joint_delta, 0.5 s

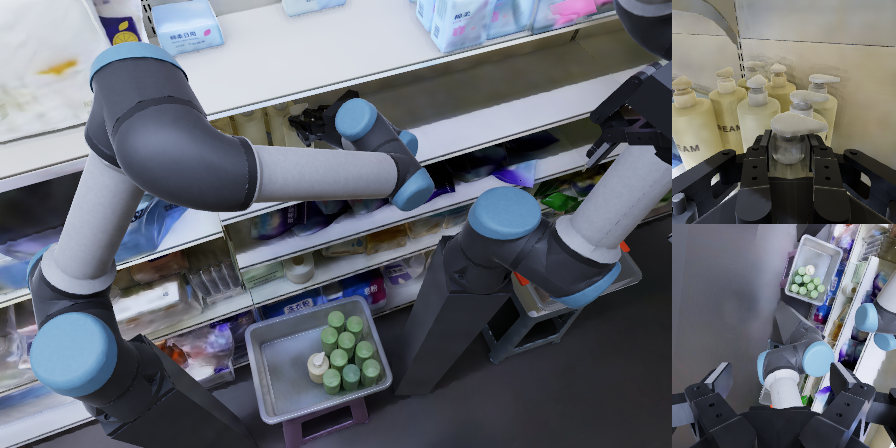R joints -132 -112 66 -40 -95 14, -196 -268 602, 10 -2 -99, 96 27 9, 85. L joints -192 -52 84 -67 -29 -148, 422 -114 155, 81 52 -28, 54 -84 -1, 28. Camera -327 66 939, 49 -17 -85, -34 -94 0

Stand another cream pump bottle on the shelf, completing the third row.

L498488516495499498472
